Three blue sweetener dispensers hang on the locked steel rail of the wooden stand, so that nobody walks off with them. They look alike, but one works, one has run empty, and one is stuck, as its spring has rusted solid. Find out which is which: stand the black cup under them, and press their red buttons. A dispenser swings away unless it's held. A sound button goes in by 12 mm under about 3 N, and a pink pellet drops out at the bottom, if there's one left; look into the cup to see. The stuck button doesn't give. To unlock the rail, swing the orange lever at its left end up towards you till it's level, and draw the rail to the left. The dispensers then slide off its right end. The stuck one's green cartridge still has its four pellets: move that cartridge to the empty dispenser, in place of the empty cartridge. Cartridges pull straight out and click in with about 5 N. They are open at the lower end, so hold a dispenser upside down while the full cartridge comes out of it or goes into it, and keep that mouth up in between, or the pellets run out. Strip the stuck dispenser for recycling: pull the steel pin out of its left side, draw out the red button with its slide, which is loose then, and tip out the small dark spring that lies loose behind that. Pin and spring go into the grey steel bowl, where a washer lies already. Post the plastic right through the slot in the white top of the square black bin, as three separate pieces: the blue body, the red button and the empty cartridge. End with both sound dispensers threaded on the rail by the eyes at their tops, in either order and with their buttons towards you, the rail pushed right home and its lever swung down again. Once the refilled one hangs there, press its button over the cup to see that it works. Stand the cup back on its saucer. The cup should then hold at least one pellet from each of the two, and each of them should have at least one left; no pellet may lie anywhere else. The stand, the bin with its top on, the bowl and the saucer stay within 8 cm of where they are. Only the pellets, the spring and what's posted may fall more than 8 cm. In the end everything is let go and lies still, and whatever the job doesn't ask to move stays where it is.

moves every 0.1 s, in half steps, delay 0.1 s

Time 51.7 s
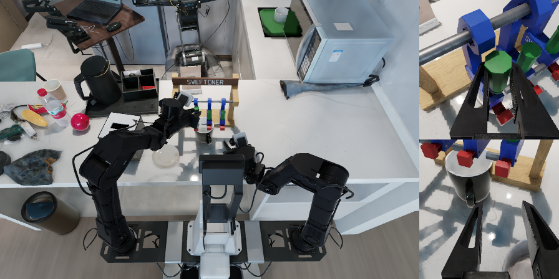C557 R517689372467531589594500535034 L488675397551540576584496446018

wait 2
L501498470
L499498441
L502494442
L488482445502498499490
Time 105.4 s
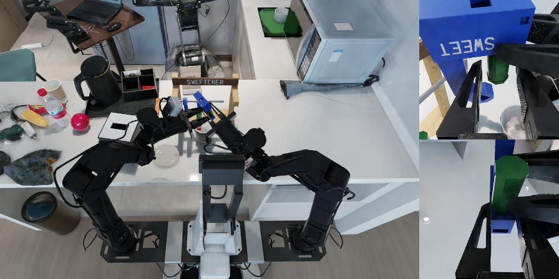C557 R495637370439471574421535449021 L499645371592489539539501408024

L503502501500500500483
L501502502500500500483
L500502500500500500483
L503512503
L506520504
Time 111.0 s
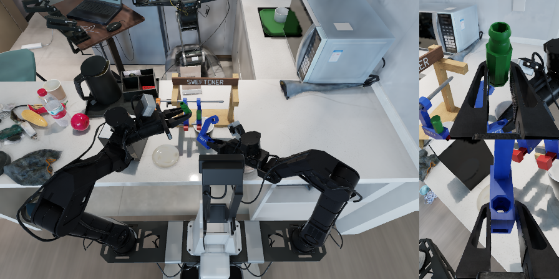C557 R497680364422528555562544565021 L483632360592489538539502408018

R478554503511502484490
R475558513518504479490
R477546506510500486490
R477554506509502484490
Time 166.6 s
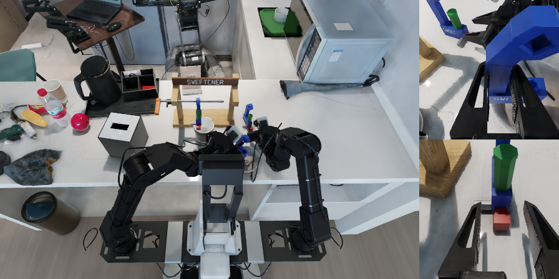C557 R547717410475534591596500527037 L530692374567537564565513425018

L511508496520500515490
L513500489526500521490
L516492484529502522490
L518486485528502520490
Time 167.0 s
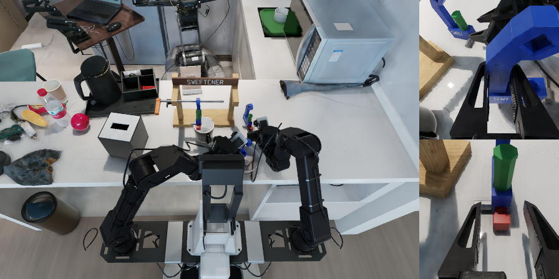C557 R547717410475534591596500527037 L531694373561536570562532429018

R497512511 L517488488525500519490
R494520521 L515490489522500514490
R494522521 L514492491518502511490
R496514514 L511494494510502505490
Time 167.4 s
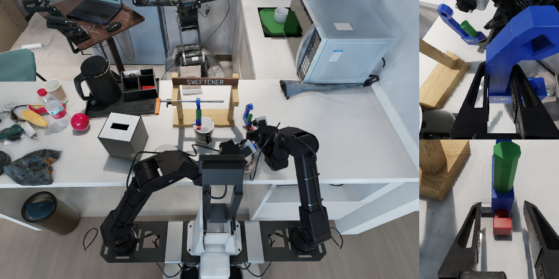C557 R546720413475534591596500527037 L533693370557533576556552435018

R496506514 L508496497509500503490
R496504514 L506494498511500507490
R497504516 L509496495511500507490
R496506514 L509494495510500505490
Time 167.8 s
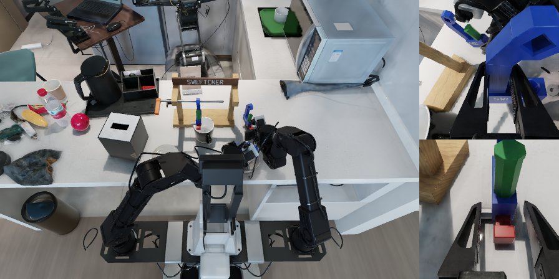C557 R546721415475534591596500527037 L534693369555531578553559439018

R496506514 L509494495510502505490
R496504514 L507494496510500505490
R499502509500500500463 L506494498507500502490
R499500504500500500463 L506496500
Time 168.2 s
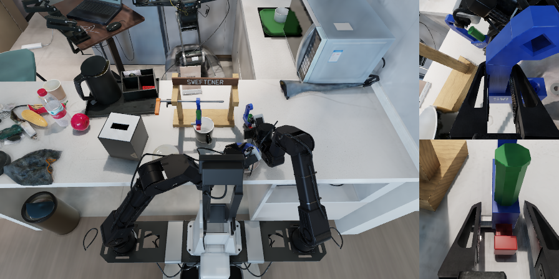C557 R545722418475534591596500527030 L535693368553529579549565443018

R501500502500500500478 L503494501
R500500500500500500480 L503492501
R500500500500500500480 L503492501
R500500500500498500480 L501494502
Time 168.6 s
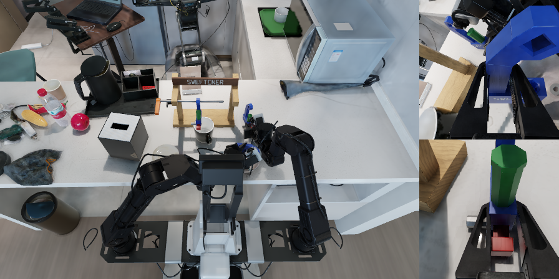C557 R545722418475534591596501527021 L535693368553529579549566443018

L501496502
hold
hold
hold
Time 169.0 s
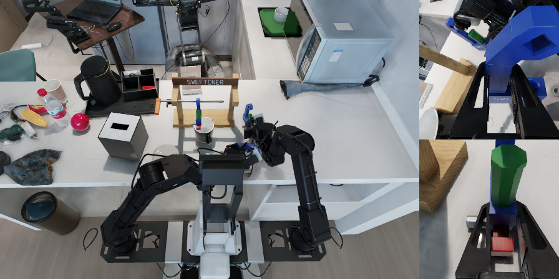C557 R545722418474534590596501527021 L535692368554528580550566443018

R498472494 L473488507498494494490
R496444489 L445478512495490491490
R494426487503502501490 L431472515494490489490
R488426470507504502490 L427468516494488489490
R477440451507506502490 L426468512494488489490
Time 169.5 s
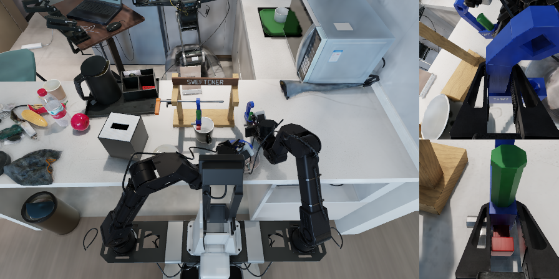C557 R546715416476536590597500525021 L527688370551527582557561445018

R473452437503506501490 L423468511495488491490
R480466458 L448478507496492493490
R475466458505502503490 L448478507496492493490
R471468446505508503490 L437478508495492491490
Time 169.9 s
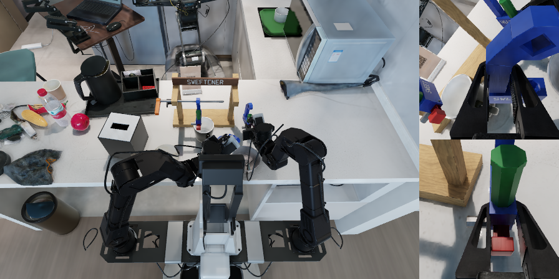C557 R542709407481536591598499521021 L515683372547527584564556447018

R459464434503506501490 L422472512495488491490
R466468456 L446478508496490493490
R465466463505504503490 L448478507496492493490
R459462459505510503490 L437478508495490491490
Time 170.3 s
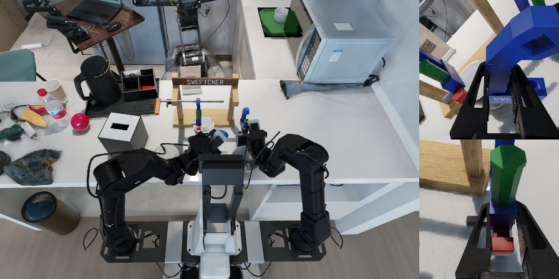C557 R537705397486536592599499515021 L505679374544527586570550449018

R440456448503506503490 L422472512494486489490
R455460467506502504490 L448478507496492493490
R456458477505502503490 L446480508496492495490
R454460475503508503490 L436480509495490491490
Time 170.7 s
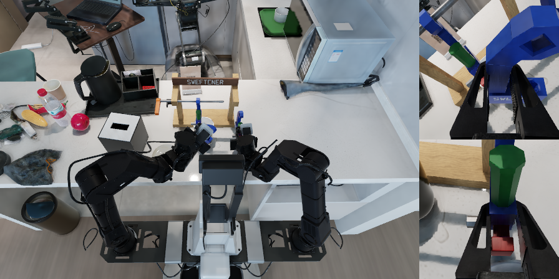C557 R530701390492536593600498510021 L494674376540527587575545452018

R437450468504506505490 L422474512494488489490
R453458478506502504490 L445480506497492492490
R461464498506502504490 L445482506497490492490
R467466513503506503490 L435488507493490492490
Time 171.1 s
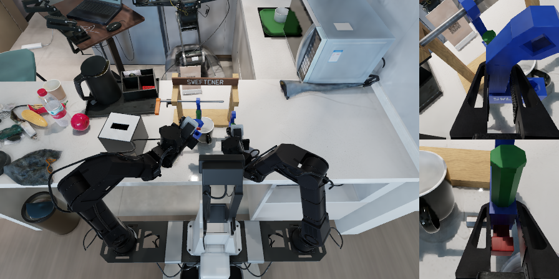C557 R522696385496535594600498505021 L483670378537527589580539455018

R458464520503506503490 L419484510493488492490
R468474511 L443484506498490494490
R484484528 L443488506497490492490
R496490550 L435494507493490492490
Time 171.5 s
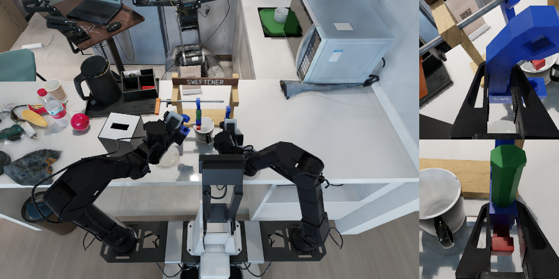C557 R516692389498535594600498502021 L472667379533528590585533458018

R501490565 L417492511493486492490
R505490545 L443492506497490492490
R502490518 L441494507497490492490
R499488504 L433502508493492492490
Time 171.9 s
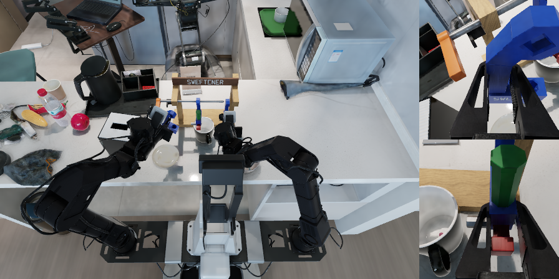C557 R517692397499535594600498502021 L460665381530529591589527462018

R496488501 L417500509493486492490
R496488499 L441500505496490495490
R496488499 L443500506496490495490
R496490501 L433504508493490492490
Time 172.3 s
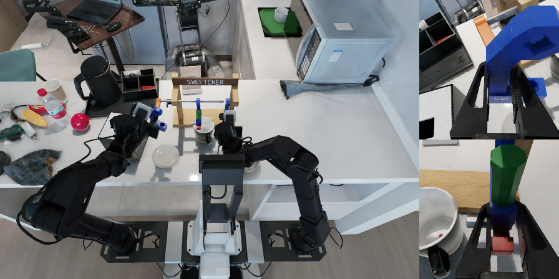C557 R517692398499535594600498502021 L449665383527530591592522466018

R498490501 L417504511493486492490
R498492501 L443500506498490494490
R500494500 L444498508498490494490
R500494500 L436500509495490491490
